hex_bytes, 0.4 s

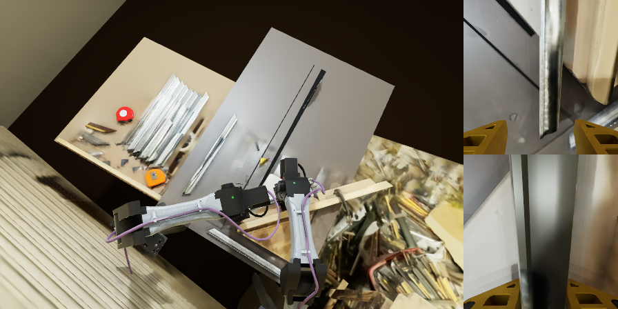R 196 988 84, 8 100 -5, 26 -7 -96, 22. L 23 903 50, 11 99 2, 28 -1 -96, 44. Camera 1017, 0 97 25, 100 0 0

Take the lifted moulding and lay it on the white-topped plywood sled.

7FA8128637CC7EA80AFFF71380274F7F58317FF82E
